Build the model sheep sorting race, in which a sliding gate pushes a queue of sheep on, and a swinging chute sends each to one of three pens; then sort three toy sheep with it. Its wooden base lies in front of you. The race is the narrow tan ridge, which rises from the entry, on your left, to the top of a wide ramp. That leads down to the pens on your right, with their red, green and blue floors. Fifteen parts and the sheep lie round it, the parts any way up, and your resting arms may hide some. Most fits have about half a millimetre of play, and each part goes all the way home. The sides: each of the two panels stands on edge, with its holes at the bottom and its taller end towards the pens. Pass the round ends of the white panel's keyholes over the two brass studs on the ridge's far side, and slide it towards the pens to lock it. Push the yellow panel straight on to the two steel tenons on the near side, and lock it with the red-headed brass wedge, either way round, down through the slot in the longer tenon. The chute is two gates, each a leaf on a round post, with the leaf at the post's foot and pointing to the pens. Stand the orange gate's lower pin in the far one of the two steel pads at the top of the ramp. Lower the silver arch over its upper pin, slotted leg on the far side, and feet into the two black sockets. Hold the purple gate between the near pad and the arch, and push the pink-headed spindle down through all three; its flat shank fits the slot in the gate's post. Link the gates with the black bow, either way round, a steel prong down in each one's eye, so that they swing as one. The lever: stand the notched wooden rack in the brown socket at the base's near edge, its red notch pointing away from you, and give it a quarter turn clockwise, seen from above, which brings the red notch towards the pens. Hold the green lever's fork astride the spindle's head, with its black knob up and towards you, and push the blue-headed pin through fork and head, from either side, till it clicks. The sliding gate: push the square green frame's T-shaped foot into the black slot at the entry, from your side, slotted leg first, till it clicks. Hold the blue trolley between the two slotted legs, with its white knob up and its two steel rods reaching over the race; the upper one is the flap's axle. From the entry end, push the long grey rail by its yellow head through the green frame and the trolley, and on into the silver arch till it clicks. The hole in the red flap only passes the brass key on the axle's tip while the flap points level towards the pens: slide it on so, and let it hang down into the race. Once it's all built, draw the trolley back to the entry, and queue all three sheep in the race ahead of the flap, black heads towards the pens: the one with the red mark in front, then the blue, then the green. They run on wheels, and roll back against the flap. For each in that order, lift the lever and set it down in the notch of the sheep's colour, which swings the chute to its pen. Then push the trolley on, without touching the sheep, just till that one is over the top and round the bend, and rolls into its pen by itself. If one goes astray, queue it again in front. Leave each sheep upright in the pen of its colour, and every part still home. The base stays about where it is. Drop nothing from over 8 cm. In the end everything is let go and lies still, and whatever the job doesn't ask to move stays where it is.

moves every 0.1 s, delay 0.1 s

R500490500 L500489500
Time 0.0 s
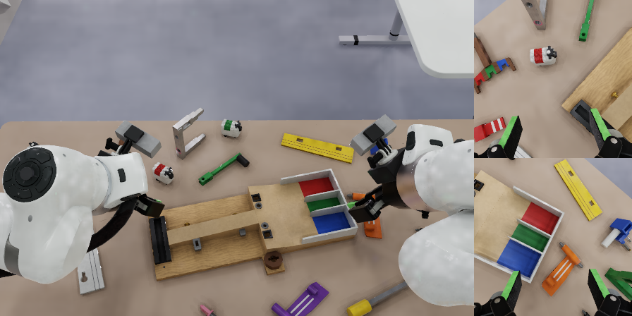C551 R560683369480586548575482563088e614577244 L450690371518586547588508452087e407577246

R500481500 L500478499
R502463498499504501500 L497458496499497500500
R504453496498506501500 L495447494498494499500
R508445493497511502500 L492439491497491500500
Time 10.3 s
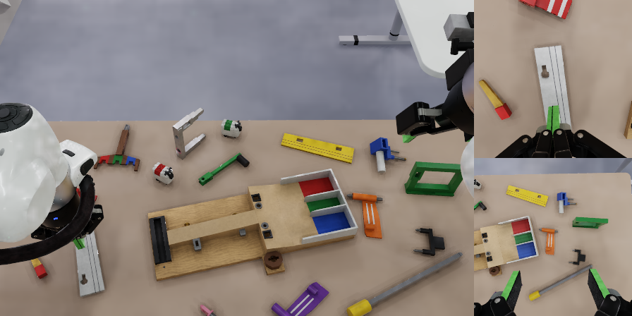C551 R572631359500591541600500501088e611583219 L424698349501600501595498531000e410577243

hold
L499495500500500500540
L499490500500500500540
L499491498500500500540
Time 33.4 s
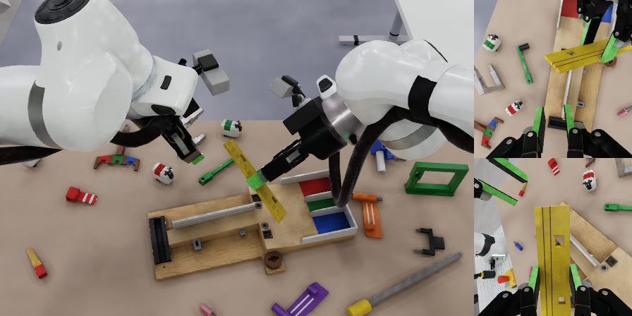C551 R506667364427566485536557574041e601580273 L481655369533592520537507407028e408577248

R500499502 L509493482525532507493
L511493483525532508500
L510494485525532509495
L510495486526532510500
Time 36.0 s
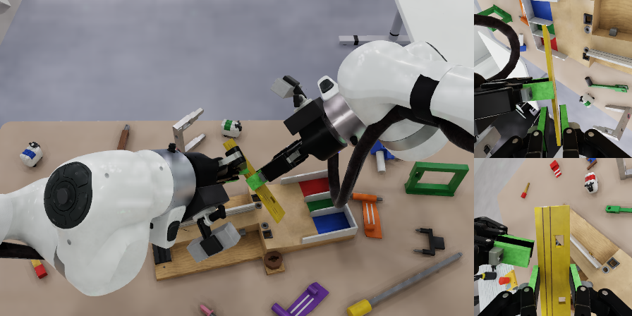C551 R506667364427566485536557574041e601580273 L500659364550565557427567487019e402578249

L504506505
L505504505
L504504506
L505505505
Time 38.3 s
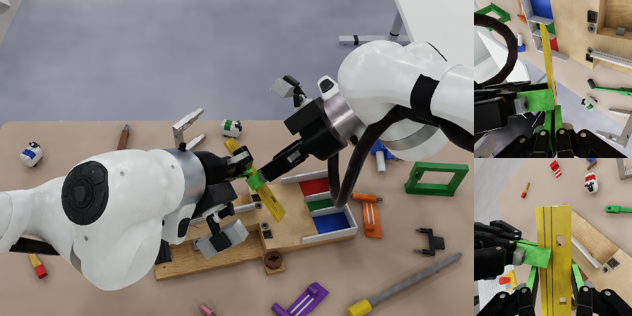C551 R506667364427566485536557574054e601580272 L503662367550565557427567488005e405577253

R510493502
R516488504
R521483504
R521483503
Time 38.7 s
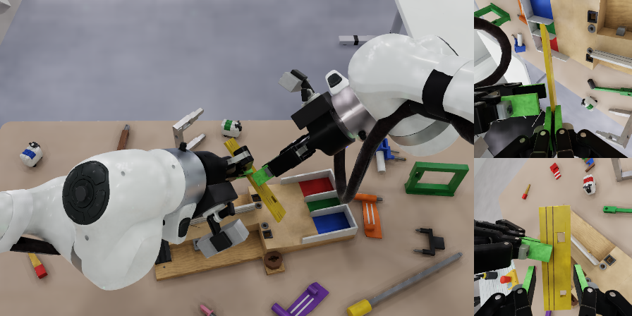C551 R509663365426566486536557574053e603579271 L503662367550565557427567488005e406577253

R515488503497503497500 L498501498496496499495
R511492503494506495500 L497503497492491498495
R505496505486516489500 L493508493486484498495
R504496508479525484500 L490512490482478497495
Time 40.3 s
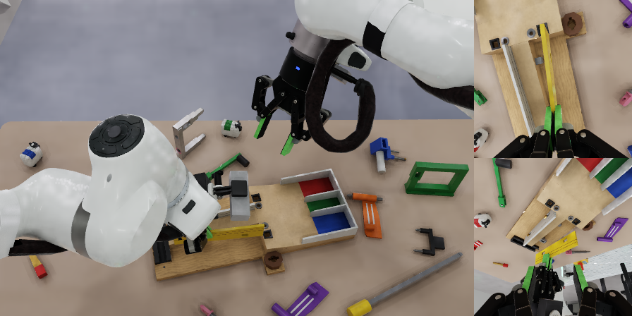C551 R513657376467588464576502434053e590591293 L483692348524597509521504402005e412577248

R502498502498502499500 L502524500497497499495
R502500501 L504516501
R502500501 L502513500
R502500501 L502506501
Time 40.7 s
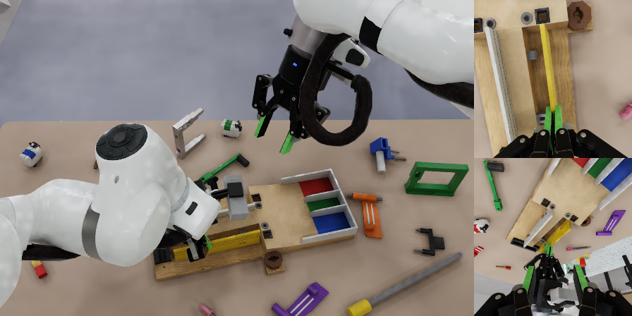C551 R513656376467587463575500433053e589593295 L483699348524597507524501403005e415578254

R502499501 L502502500
R502499501
R502499501
R502500501
R502500501
hold
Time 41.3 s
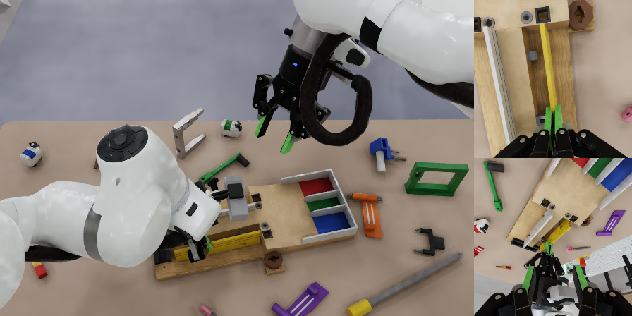C551 R513656376467587463575500433053e590593295 L483700348524597507524501403005e415578255

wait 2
L502500502
L503500503501501500495
L503500504
L500500503
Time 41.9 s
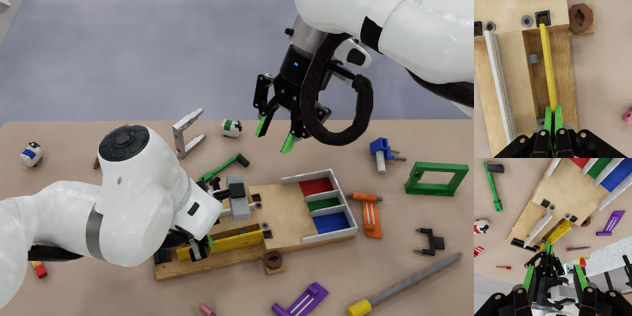C551 R514656377467587463574500433053e590593295 L484700349525597507523502403005e415578255

L499500504
L499500505
L499500505
L499500504
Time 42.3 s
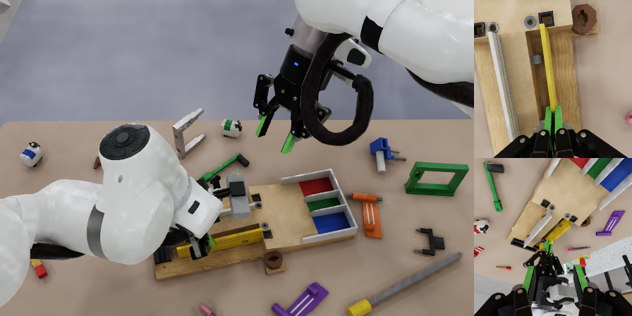C551 R514656377467587463574500433053e590593295 L484700350525597507523502403005e415578256

L499499503
L499499502
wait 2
L499500505
L498500507
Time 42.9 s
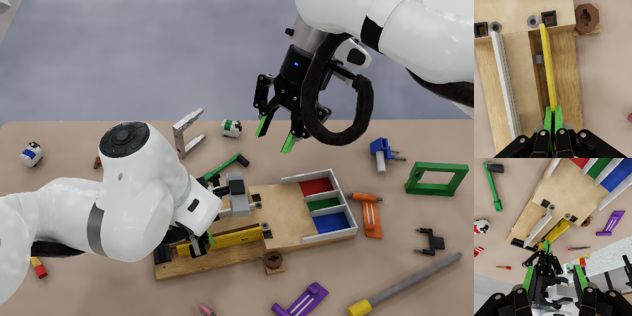C551 R514656377467587463574500433053e590593295 L484700351525597508523502403005e416578257

L498500508
L498500506
L498500506
L498500506
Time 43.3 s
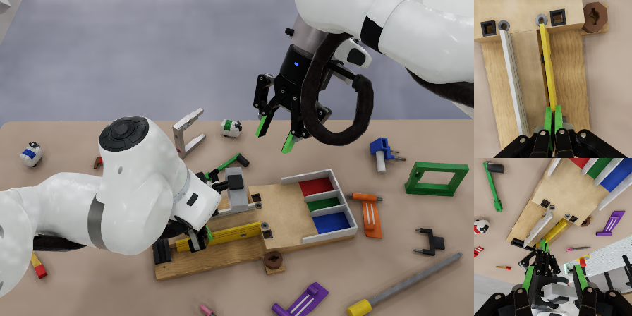C551 R514656377467587463574500433053e590593295 L483700354525597508523502403005e416578259

L499500505
L499500503
hold
hold
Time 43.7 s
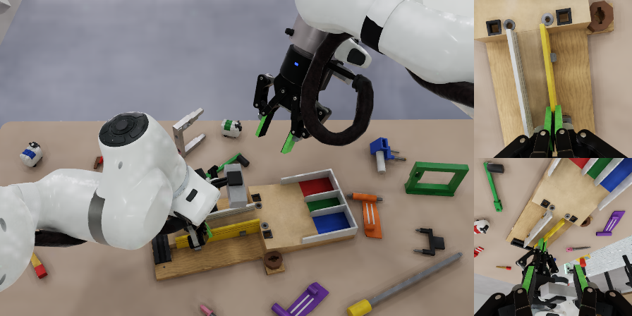C551 R514656377467587463574500433053e590593295 L483700355525597507523502403005e416579260

hold
L499499500500500499514
L499498500500500499514
L499497500500500500513
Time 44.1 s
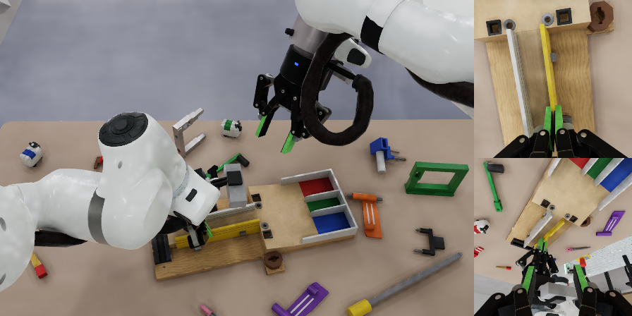C551 R514656377467587463574500433053e590593295 L483699356525596508523502403015e416579259

L500497497
L499492496
L497487496
L493476497497493501500
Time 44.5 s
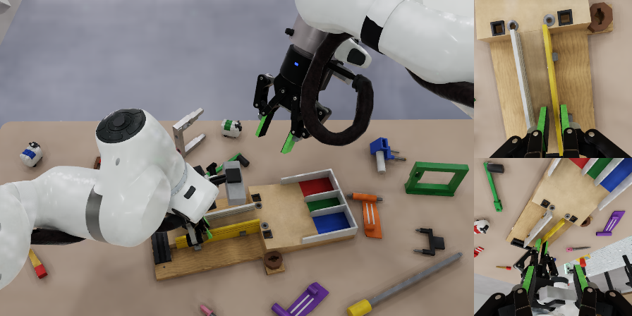C551 R514656377467587464574500433053e590593295 L483697355525596508522502403019e416578258

L490470498494487502500
L486469503487476504500
L485474507481465505500
L484478514480462506500
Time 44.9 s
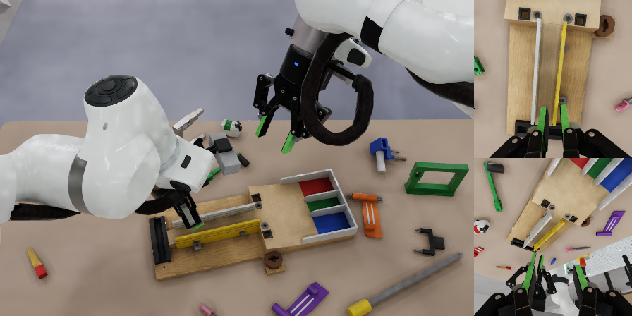C551 R514656377467587464574500433053e590593295 L478686356521598501550490414019e414578255

L486479516480462506500
R493503498507496499500 L485480515480463506500
R487506495513491499500 L485479516480463506500
R467515484520487498500 L487480516480463506500
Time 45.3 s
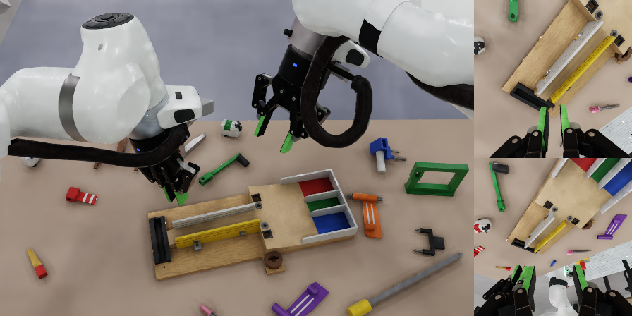C551 R512657377469589468577504437053e589592293 L470677363518597483589477461019e415580266

R454522478524484499500 L488481515480462505500
R444528475525484499500 L488482515480462505500
R445527475524485499500 L488482515481463505500
R446526478523485499493 L491484513481464505500
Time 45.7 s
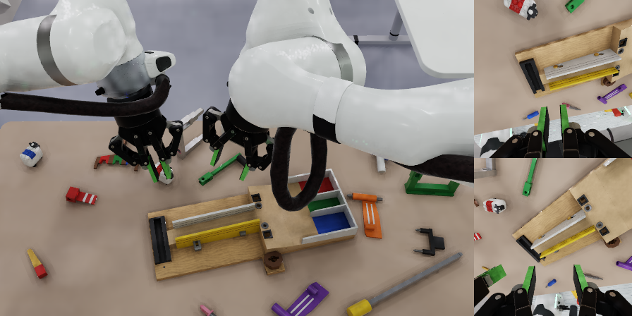C551 R491665367475596493590521461053e586587282 L464670370524591467596483523019e415584279

R445526477522485499493 L493486512482465504500
R443525476522486499491 L497492507486474503500
R443525479522487499500 L500495503491483502500
R442525478522487499494 L504497499495492501500
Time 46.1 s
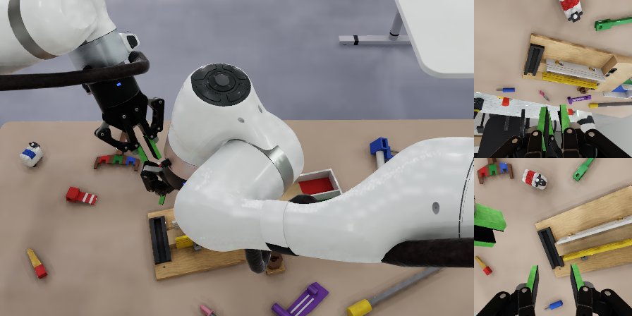C551 R464677355474594522596528495043e578589277 L460665374536584460574500567019e414587286

R442525478521487499500 L503498498
R442524479522486499495 L502499498
R441524480523486500500 L503500499
R440523480523486500500 L503500499
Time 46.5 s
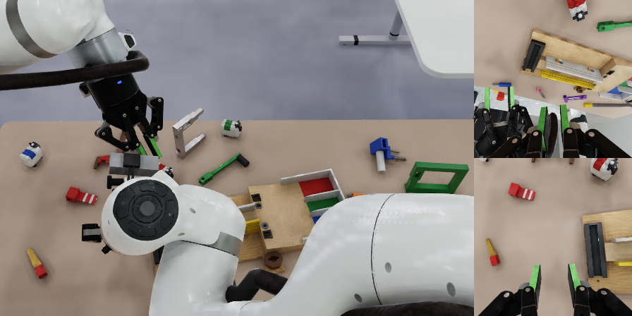C551 R443686345469586541595524522039e566596275 L460665374537584460573500568019e414588287

R440523479524486500500 L503500499
R442520481525485500500 L502499499
R444520480526484500500 L502499499
R461513489522486501500 L502500499
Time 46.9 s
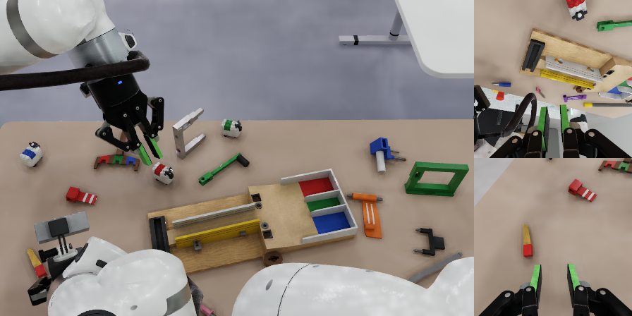C551 R419696335458569559586510550038e550608268 L460665374537584460573500568019e414588287

R475506495517489502500 L502500499
R491499502509494501500
R496498501503499501500
R498499500
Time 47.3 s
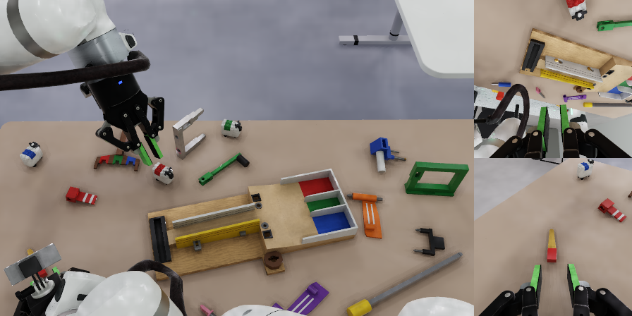C551 R411699332449556565579500562038e543617262 L460665374537584460573500568019e414588287

hold
hold
hold
R496503503
R493506505
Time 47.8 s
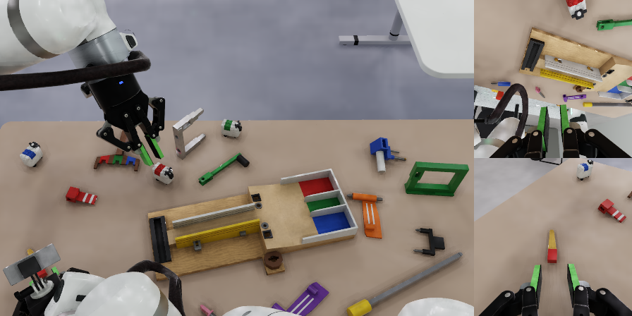C551 R410699332449556566579500561038e542618263 L461665374537584460573500568019e414588287

R490510510499501500500
R488512512
R488511513
R489511511
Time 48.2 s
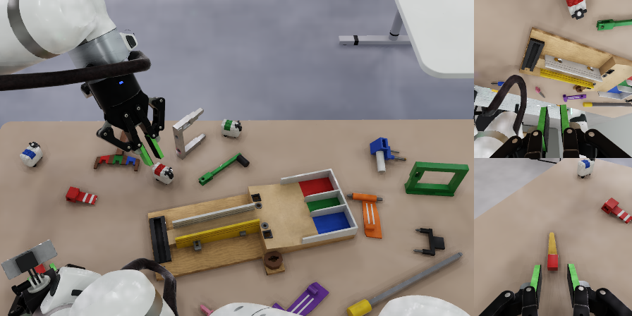C551 R406704337450556566580501560038e540624265 L461665374537584460573500568019e414588287

R491507508
R494504506
R496502503
R498502502
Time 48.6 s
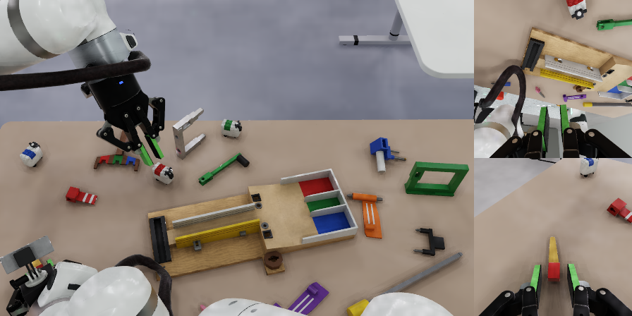C551 R404707340450556566580501560038e538629268 L461665374537584460573500568019e414588287

R498501501500500501462
R499500501500500501462
R499499500500499500464
R500499500500500500475
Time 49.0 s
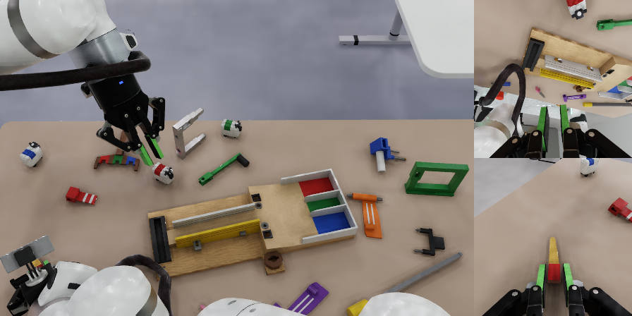C551 R404707340449556566580501560017e538630268 L461665374537584460573500568019e414588287

R500500500500500500483
R500500500500500500484
R500500500500500500484
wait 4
R500492500
R500485500
R500474500
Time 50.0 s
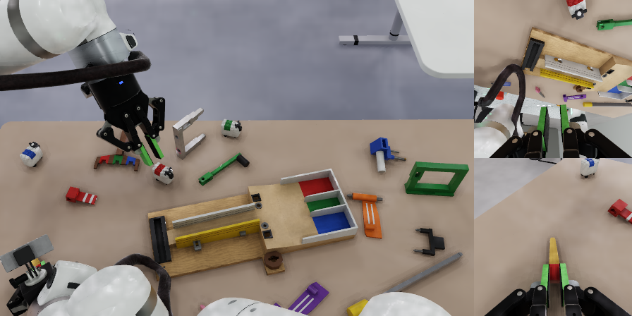C551 R403704340449555566580502560016e539628268 L461665374537584460573500568019e414588287

R501470499
R502481499
R502496499
R501506500
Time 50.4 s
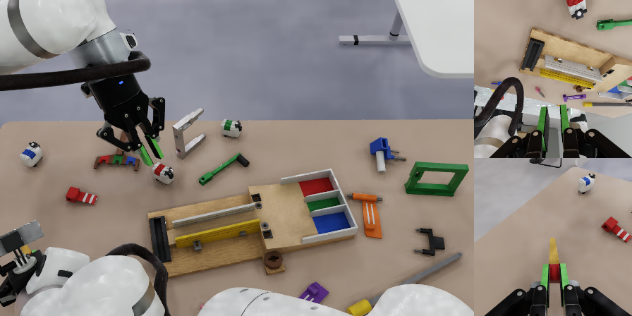C551 R404696340450556566580501560016e540624268 L461665374537584460573500568019e414588287

hold
R499497500
hold
hold
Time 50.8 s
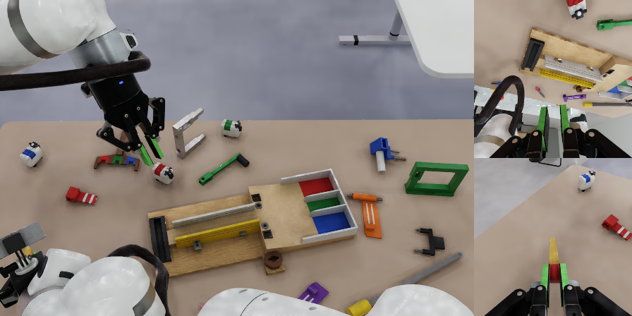C551 R404696340449556566580501560016e540624269 L461665374537584460573500568019e414588287

hold
R503499500495504501490
R507498501491508503490
R520494503484515505490
R530491503479520508490
R541487504476522508490
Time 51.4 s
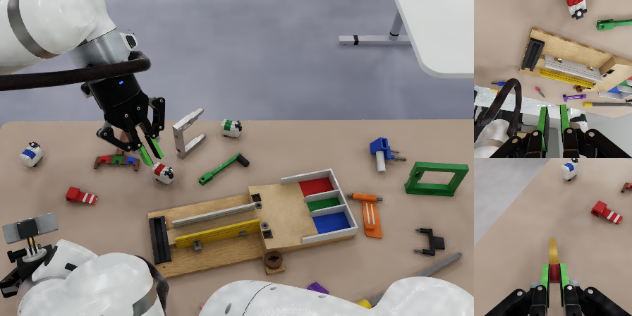C551 R409695341456564563588517544016e543620270 L461665374537584460573500568019e414588287

R545486504475522508490
R549487505475522508490
R550486505475522509490
R551487504475522509490
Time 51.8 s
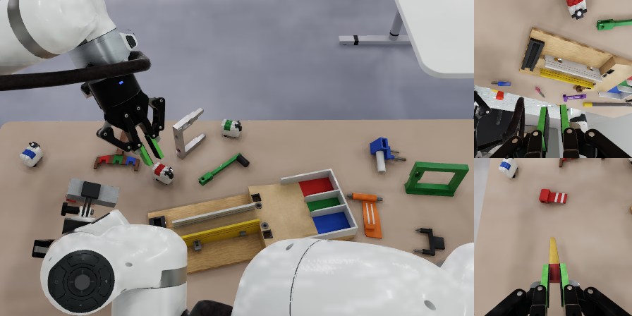C551 R430687344467581548592540496016e557603273 L461665374537584460573500568019e414588287

R551487504475522509490
R551487504475522509490
R550488504475522509490
R549489504475522509490
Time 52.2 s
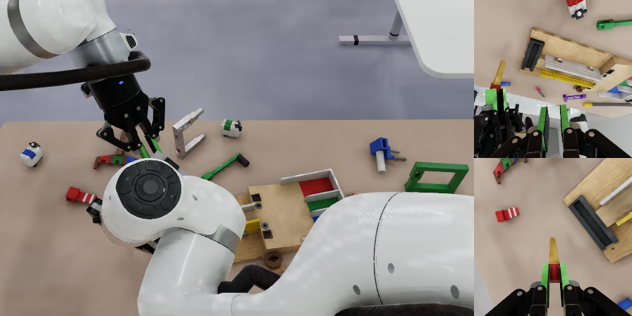C551 R448682346468590530579543456016e570593275 L461665374537584460573500568019e414588287

R548489504475522510490
R546491503475522510490
R545493504476522510490
R538498504476522509490
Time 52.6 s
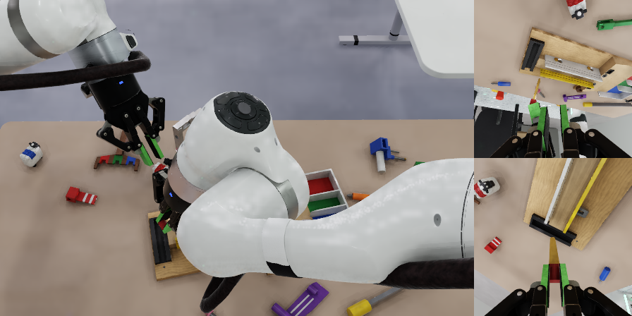C551 R469678349461592508551528418016e583585274 L461665374537584460573500568019e414588287

R533503504475522510490
R519513503482515507490
R508520502491508504490
R497520499497504501490
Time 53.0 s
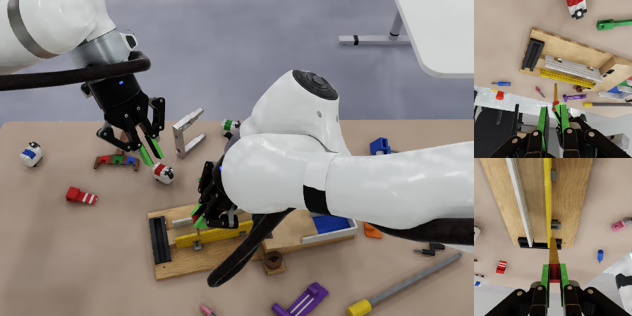C551 R481682351451587492524504403016e589584275 L461665374537584460573500568019e414588287

R497515501
R500505502
hold
hold
